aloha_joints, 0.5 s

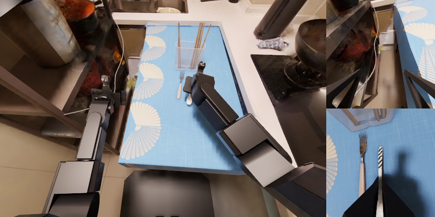R joints -26 7 34 -79 -27 -44 61, 628 -114 26, 50 5 -86, -21 -96 -17, 7. L joints 6 -8 0 86 0 0 -33, 609 272 26, 85 9 -52, 1 -99 -14, 99. Torso joints 53. Base. Camera 218 26 540, 50 0 -86, 0 -100 0
[0.099, -0.148, 0.005, 1.493, 0.006, -0.007, -0.577, 0.99, -0.448, 0.130, 0.598, -1.385, -0.477, -0.776, 1.072, 0.07, 0.053, 0.000, 0.000, 0.000]

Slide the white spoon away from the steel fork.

[0.099, -0.148, 0.005, 1.493, 0.006, -0.007, -0.577, 0.99, -0.352, 0.228, 0.572, -1.523, -0.480, -0.767, 1.085, 0.00, 0.053, 0.000, 0.000, 0.000]
